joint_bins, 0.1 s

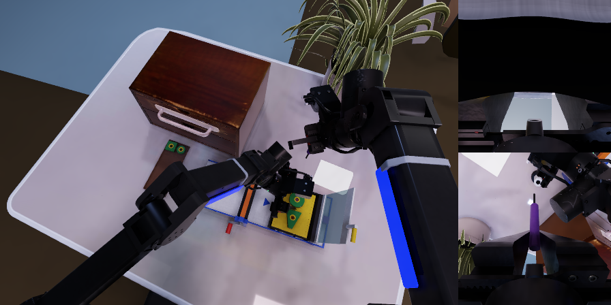R joints 14 128 128 -62 -4 -16, 519 -122 288, 31 19 -93, -51 86 1, 12. L joints -34 161 124 -17 36 46, 440 -146 51, -1 -71 -70, 100 1 -2, 60. Camera 225 -25 803, 36 14 -92, 32 -95 -2

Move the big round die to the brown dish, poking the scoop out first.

128 128 128 128 128 128 10 128 128 128 128 128 128 171
